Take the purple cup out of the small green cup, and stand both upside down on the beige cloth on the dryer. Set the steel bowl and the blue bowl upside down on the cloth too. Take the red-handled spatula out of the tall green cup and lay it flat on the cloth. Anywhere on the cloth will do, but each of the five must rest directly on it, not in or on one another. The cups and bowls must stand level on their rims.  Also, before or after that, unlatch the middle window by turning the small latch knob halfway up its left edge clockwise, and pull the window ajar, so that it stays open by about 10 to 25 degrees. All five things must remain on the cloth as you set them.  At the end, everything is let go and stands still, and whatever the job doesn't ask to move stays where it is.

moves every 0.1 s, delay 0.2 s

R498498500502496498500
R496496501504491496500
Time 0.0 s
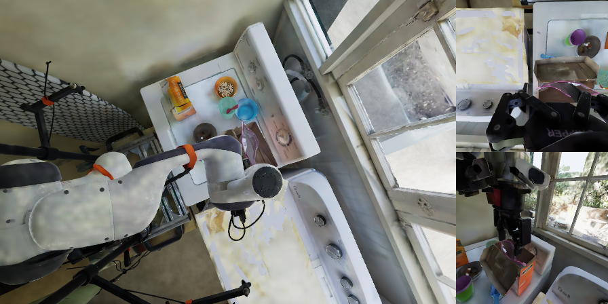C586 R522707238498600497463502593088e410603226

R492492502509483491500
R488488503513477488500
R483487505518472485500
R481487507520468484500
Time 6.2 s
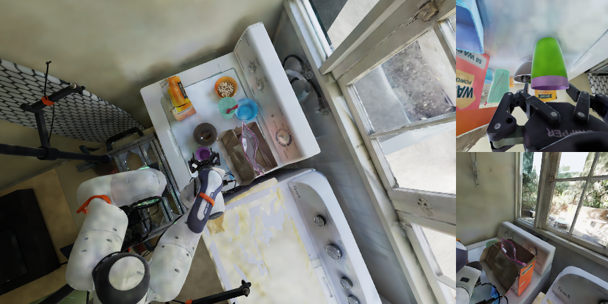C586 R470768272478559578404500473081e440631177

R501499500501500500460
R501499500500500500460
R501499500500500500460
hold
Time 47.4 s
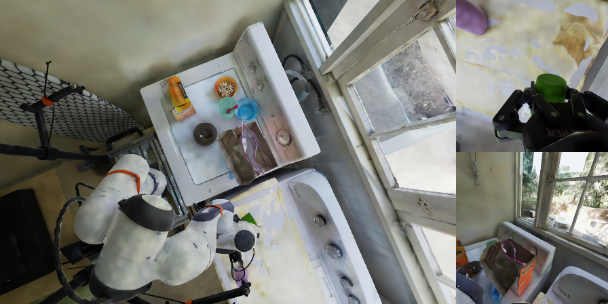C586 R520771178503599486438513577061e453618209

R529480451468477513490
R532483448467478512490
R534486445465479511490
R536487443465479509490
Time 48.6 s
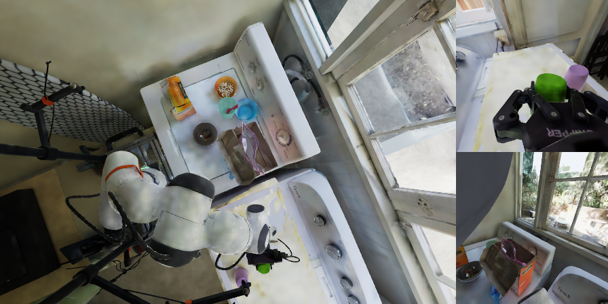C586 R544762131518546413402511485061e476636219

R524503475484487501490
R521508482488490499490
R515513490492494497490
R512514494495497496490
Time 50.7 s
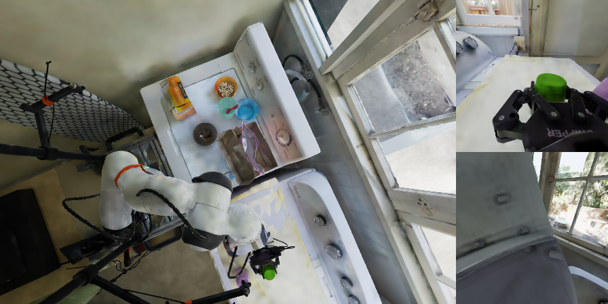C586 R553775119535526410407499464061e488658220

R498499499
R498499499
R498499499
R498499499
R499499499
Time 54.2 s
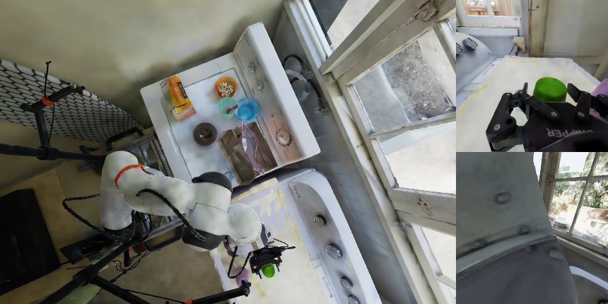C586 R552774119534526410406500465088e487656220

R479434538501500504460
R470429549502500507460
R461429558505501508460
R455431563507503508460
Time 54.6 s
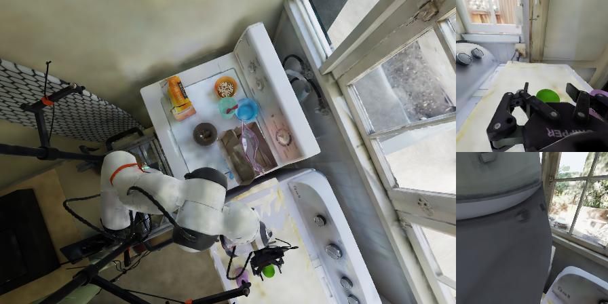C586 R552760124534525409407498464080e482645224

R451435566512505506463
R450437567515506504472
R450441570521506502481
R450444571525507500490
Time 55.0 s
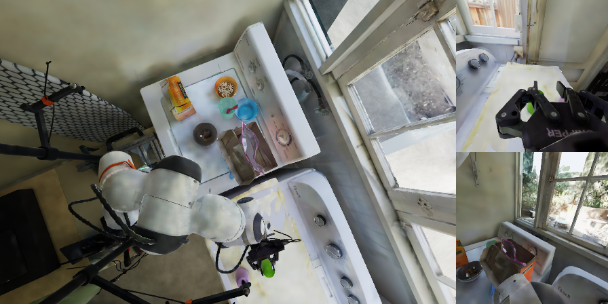C586 R541738142527534410405493469040e461622229

R452450574532506499500
R454456578537505497500
R459466578541503497500
R463474576542501497500
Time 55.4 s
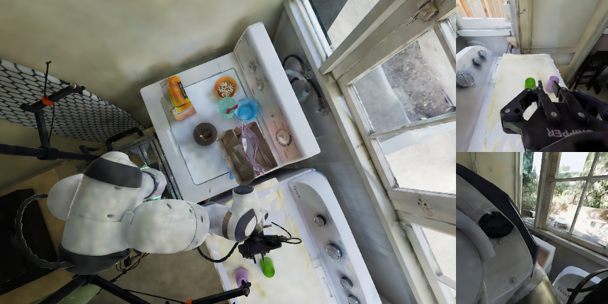C586 R531725159519554418403499477029e437608227

R469486573543499500500
R473496570543497501500
R476509567543494505500
R479517565542492507500
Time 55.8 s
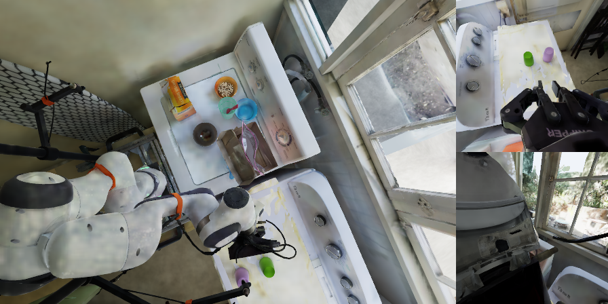C586 R520717180516583446402508483029e409604219

R478525564539489511500
R477530563537488514500
R472534562535485517500
R470536561533484518500
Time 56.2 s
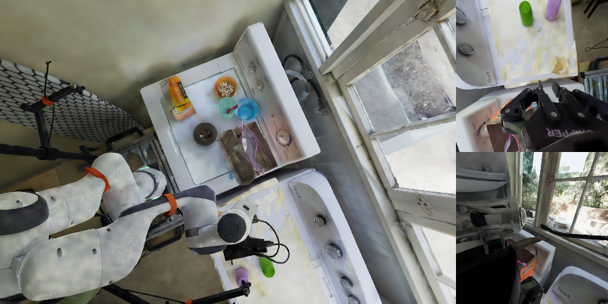C586 R513722199510599487402507479029e400606210

R464536559532483518500
R460536556532483518500
R455536554532484516500
R452536554531485515500
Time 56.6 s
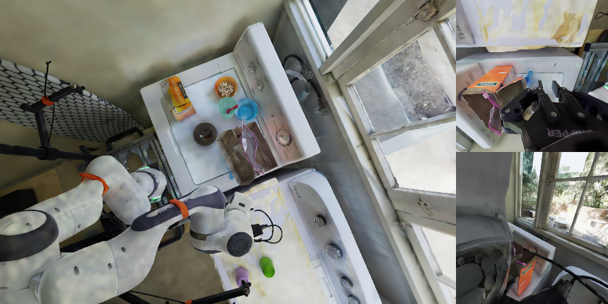C586 R502733219490597524407500464029e405609202

R451537554530487512500e543507489
R450537555528489509500e543512483
R453537556526492506500
R456537558524495503500
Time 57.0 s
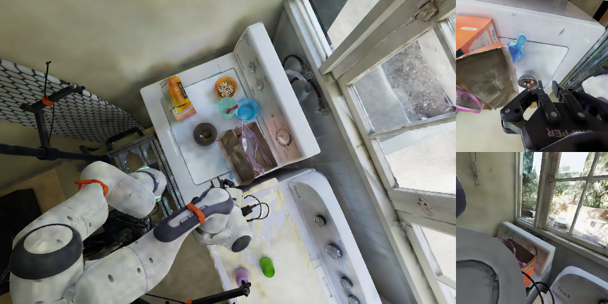C586 R486744238471580553414502450029e416612195

R467534558521498499500
R474532559519501497500e525552438
R483528552514502497500e523553443
R488527545510503498500
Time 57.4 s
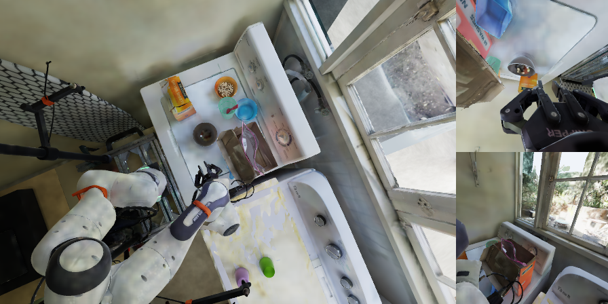C586 R471754256463564568418512444029e426618186

R494522533505503498500
R498520523
R502516510e514520487
R504513501497501500500e509513492
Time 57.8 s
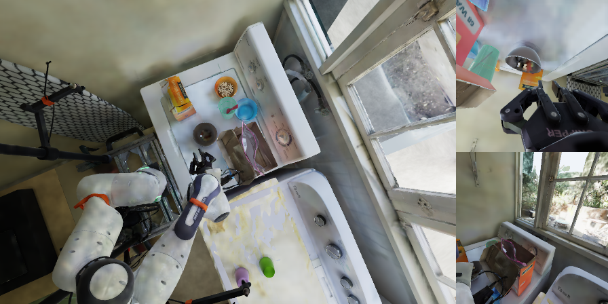C586 R465761270465556575417520447029e432630174

R506510496496501500500
R507509494496502501500
R508509493496502501500
R508509493496502501500
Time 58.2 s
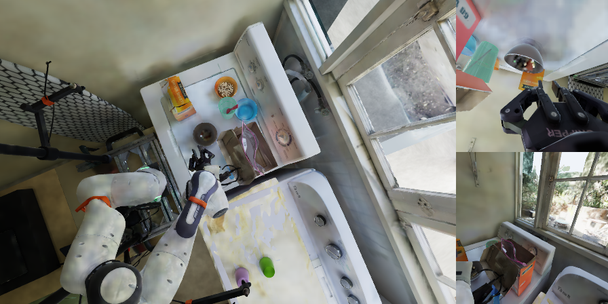C586 R464762273465555576418521447029e435634172

R507507494497501500500
R506504497
R504502499
hold
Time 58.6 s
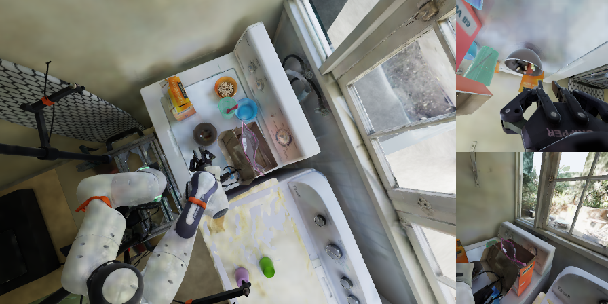C586 R466764271466557575417520448029e435635171

hold
hold
hold
hold
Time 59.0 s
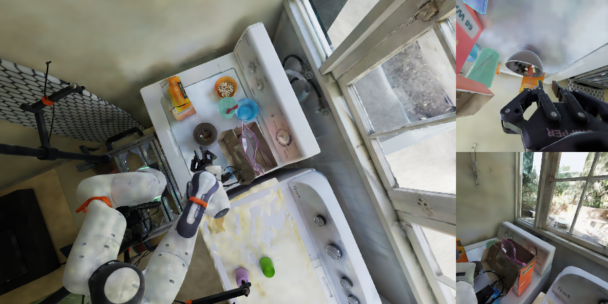C586 R466764271466557575417519447029e436635171

R495507506
R492514512
R487521522
R483524531
R483522533
R484520532
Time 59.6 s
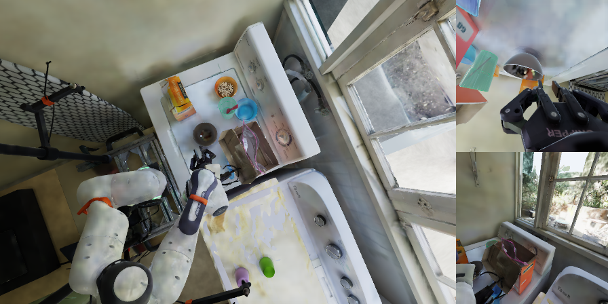C586 R465769274467558574417519448029e440638171

R488515524e524528496
R492511517e516523496
R497505510
R500502504
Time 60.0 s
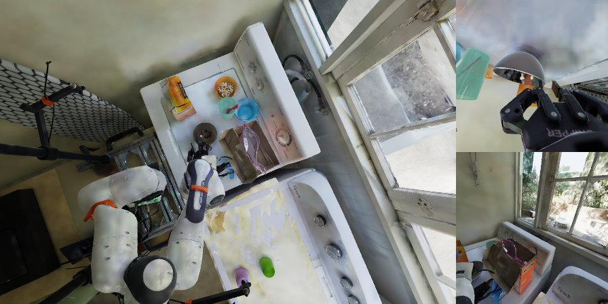C586 R460775283465558574418519446029e451646171

hold
R502500499
R502500499
R502499499
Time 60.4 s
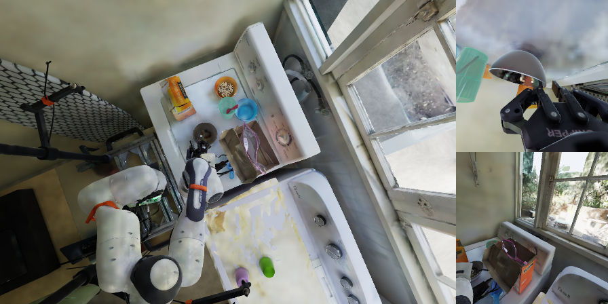C586 R459776285465557575417519447029e453649170

R502499499499501500470
R501499499499501500470
R501499499500500500473
R500499500500500500482
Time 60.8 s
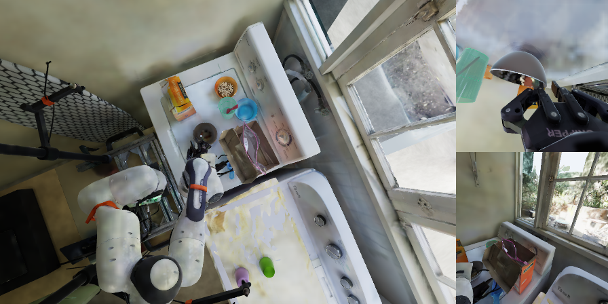C586 R460776285466557575417519447022e453649170

R500499500500500500491
R500499500500500500495
R500499500500500500495
R500499500500500500495
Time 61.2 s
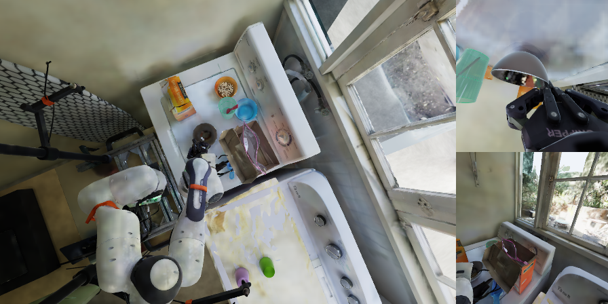C586 R460776285466557575417519448004e453649170

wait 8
R494494494
R489489490
R487483471
R486479454
R493477432498498500496
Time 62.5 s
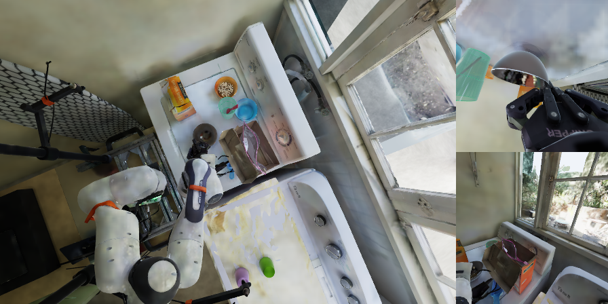C586 R459774283467557576416519449004e447646169

R500477417497498500496e417451504
R508477409489497504496e433446521
R515478407482497508496
R524476411475495508496
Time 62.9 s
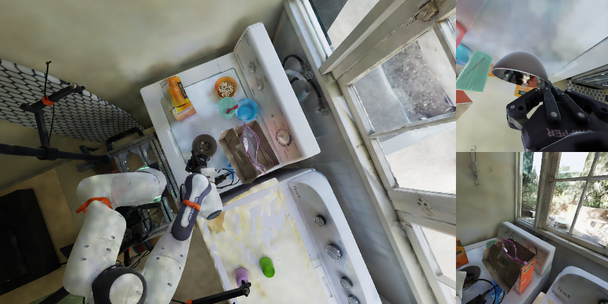C586 R460768266467557575415517450004e432637169

R530475414469491507496
R534473417464489504496
R535472417460489503496e510449580
R535473416457491502496e511456582
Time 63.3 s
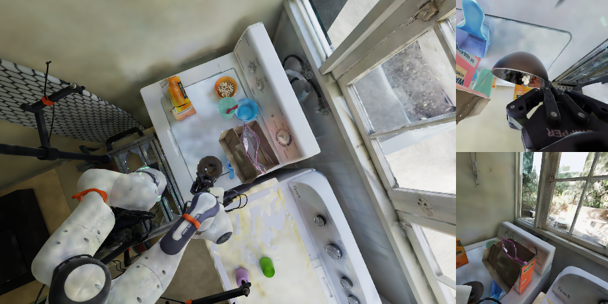C586 R468761240463570562415501447004e420622180

R534475416455492501496
R533478419455494499496
R533480422455495498496
R531484427456496496496
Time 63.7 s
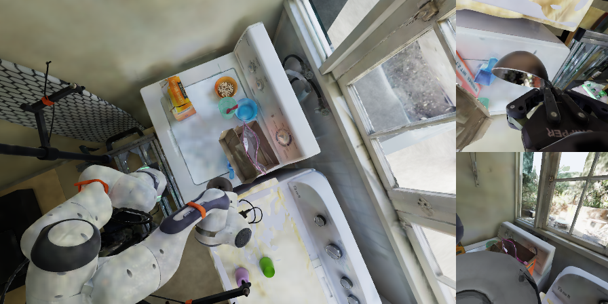C586 R480753217460588524419478446004e422610200

R532486430456496493496
R532490435457496490496
R531492438458495489496
R529496441459494488496
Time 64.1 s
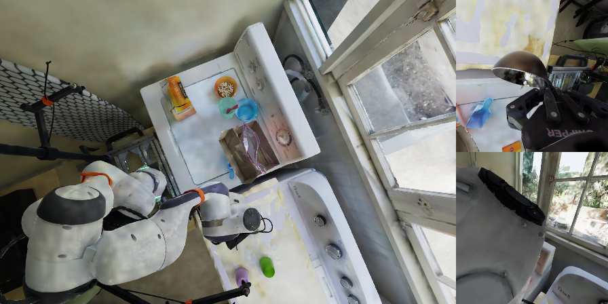C586 R488749194463591480420458457004e426606215

R526499443459492488496
R522504443459490488496
R518507443459489488496
R514514439459487489496e580554602
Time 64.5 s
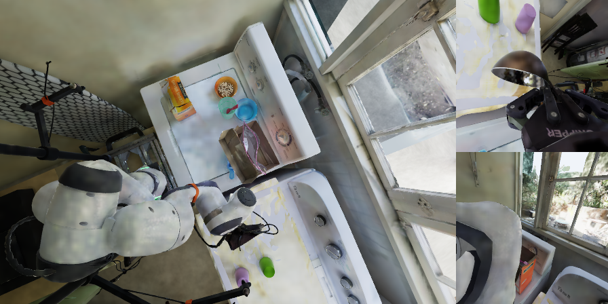C586 R496747174478575438416453473004e437608231

R512520435459485489496e591582607
R510530436463484492496
R510538438467483494496
R512543450475486496496
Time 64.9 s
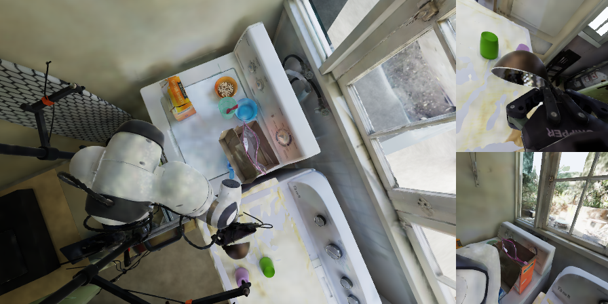C586 R497750159493551415413455480004e453618250

R514546462482488497496
R516543477489491498496
R519538488495494498496
R519530494498496498496e517537501
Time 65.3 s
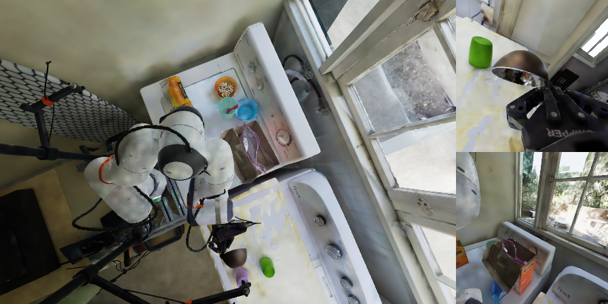C586 R495761146505529404414453481004e473645267

R518523497
R516517498
R514513498
R513507499
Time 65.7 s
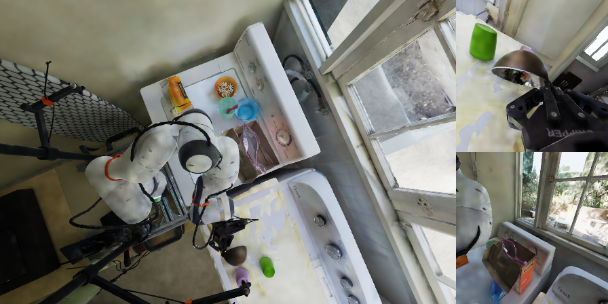C586 R496771144509526404415452479004e479659270

R512505500
R512504501
R512504502
R512504502
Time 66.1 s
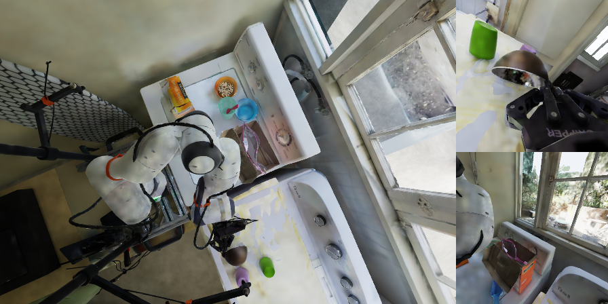C586 R496773143509526404414453480004e480661269

R512504502
R510504502
R508504502
R504503502
